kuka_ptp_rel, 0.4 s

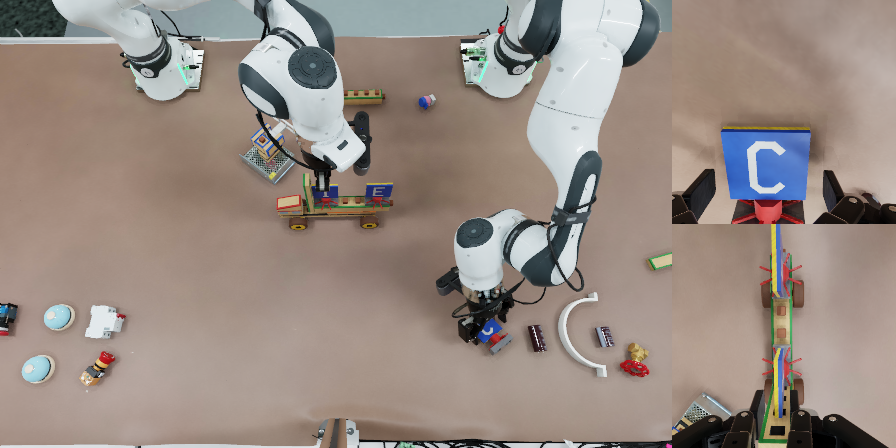R joints 31 28 21 -87 -10 113 -37, 454 -9 234, -1 0 -100, 100 3 -1, 24. L joints -15 49 0 -89 56 150 84, 761 392 16, 44 31 -84, -58 82 0, 88. Camera 861 37 1038, -35 -2 -94, -1 100 -2

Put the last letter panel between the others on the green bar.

R: GRIP(23.8)
L: PTP_REL {A1 0.15, A2 -0.03, A3 -0.20, A4 -0.01, A5 0.19, A6 -0.08, A7 -0.11}
L: GRIP(87.8)
